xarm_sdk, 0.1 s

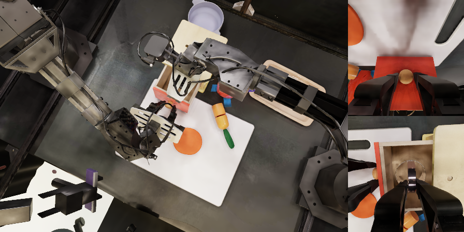R 66 69 114, 2 25 -97, 100 -2 1, 11. L -1 73 57, 67 0 -74, 0 100 0, 24. Camera -137 -9 707, 18 8 -98, 43 -90 0
right.set_servo_cartesian([66.1, 68.5, 113.8, 179.4, -14.3, 89.1])
right.set_gripper_position(156)
left.set_servo_cartesian([-0.6, 73.3, 56.6, 179.9, 42.3, -180.0])
left.set_gripper_position(348)

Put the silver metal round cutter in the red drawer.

right.set_servo_cartesian([63.2, 69.5, 107.3, 179.7, -14.9, 89.3])
right.set_gripper_position(0)
left.set_servo_cartesian([-0.6, 73.3, 56.6, 179.8, 42.4, -180.0])
left.set_gripper_position(0)
